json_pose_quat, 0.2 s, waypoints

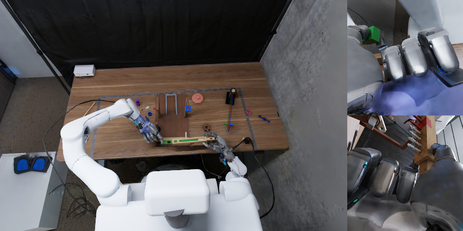R 356 -184 146, -3 98 17, -100 -2 -3, 26, tips -60 -149 236, -58 -184 236, -27 -148 136, -6 -149 133, 15 -156 127. L 346 51 156, -84 -53 -6, 4 5 -100, 11, tips -50 162 225, -50 182 227, -23 156 128, -4 159 124, 14 165 116. Camera -113 17 1304, 48 -2 -87, -4 -100 0
{"right": {"position": [0.356, -0.184, 0.146], "rotation": [0.542, -0.469, 0.441, 0.540], "gripper": 0.026, "thumb": [-0.060, -0.149, 0.236], "index": [-0.058, -0.184, 0.236], "middle": [-0.027, -0.148, 0.136], "ring": [-0.006, -0.149, 0.133], "little": [0.015, -0.156, 0.127]}, "left": {"position": [0.346, 0.051, 0.156], "rotation": [0.337, -0.344, -0.641, 0.598], "gripper": 0.011, "thumb": [-0.050, 0.162, 0.225], "index": [-0.050, 0.182, 0.227], "middle": [-0.023, 0.156, 0.128], "ring": [-0.004, 0.159, 0.124], "little": [0.014, 0.165, 0.116]}}

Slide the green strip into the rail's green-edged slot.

{"right": {"gripper": 0.000, "thumb": [-0.060, -0.148, 0.236]}, "left": {"position": [0.347, 0.034, 0.156], "rotation": [0.336, -0.344, -0.641, 0.599], "gripper": 0.000}}
